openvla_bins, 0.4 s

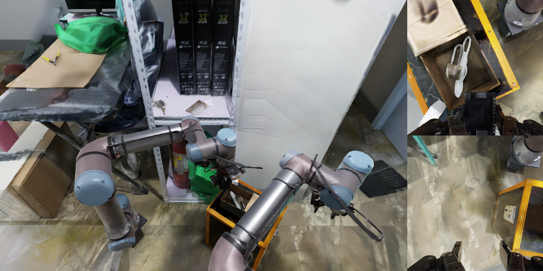R 468 299 939, 0 72 70, -90 -30 31, 56. L 93 227 1123, 2 73 69, -88 34 -34, 46. Camera 1472, 0 -72 -70

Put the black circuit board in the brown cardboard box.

128 128 128 128 128 128 164 153 151 131 129 136 138 18
